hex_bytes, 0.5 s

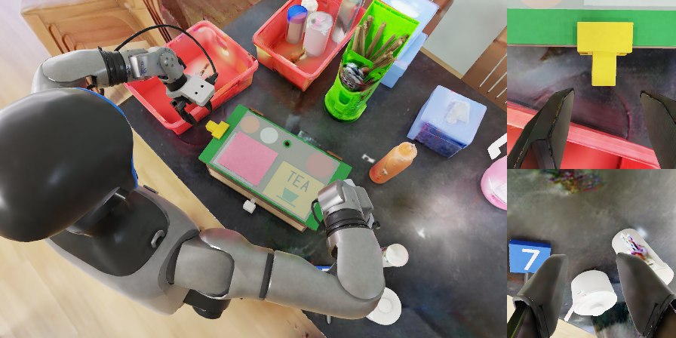R 212 708 110, 23 97 -12, 95 -19 25, 36. L -126 689 389, 41 87 -29, -55 -2 -83, 48. Camera 809, -1 94 35, 100 1 0

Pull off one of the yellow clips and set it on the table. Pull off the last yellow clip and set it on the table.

A2B9C36929D39714D575E8037FD7FD7FF7FE80869E
